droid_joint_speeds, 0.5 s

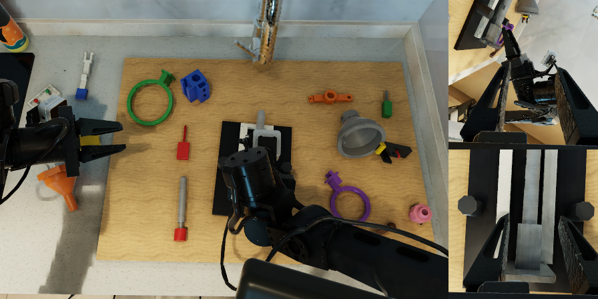R joints 56 126 -98 4 -43 19, 399 52 79, 65 12 -75, 20 -98 1, 42. L joints 22 86 -44 -16 -76 -67, 358 287 180, 48 -81 -33, 50 -6 86, 36. Camera 194 62 706, 34 10 -93, 27 -96 0

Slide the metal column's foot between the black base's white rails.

[0.00, 0.07, -0.12, 0.09, -0.03, 0.06, 0.55, -0.49, 0.17, 0.20, -1.00, 0.05, 0.00, 0.60]
